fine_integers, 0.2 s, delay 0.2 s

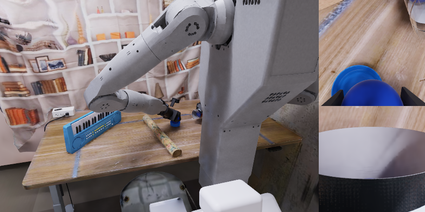R 502 -112 41, 33 42 -85, 78 38 49, 65. L 465 71 59, 40 -65 -64, -85 -53 0, 56. Camera -706 495 678, 89 -24 -40, -26 -97 0
50176,-11172,4099,14892,25431,8411,6489,46455,7127,5889,22113,-12241,10252,5573

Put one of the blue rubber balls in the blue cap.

50185,-11169,4111,14891,25424,8414,4994,47481,7714,6199,22004,-12088,10452,4794
